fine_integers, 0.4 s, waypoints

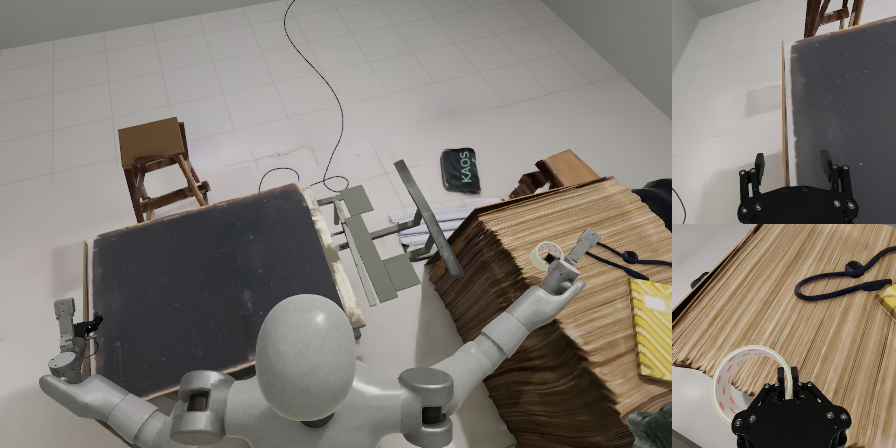R 456 -769 164, 54 -51 -68, -68 -74 2, 8. L 288 733 86, 72 38 -58, 32 -93 -20, 70. Camera -98 -23 1304, 52 -2 -86, -1 -100 2
45568,-76882,16370,24496,-9420,10689,777,28799,73345,8608,-25152,-2986,-12277,6953

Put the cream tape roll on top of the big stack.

35879,-83825,14515,23530,-11603,9691,0,28800,73334,8621,-25151,-2975,-12278,7056
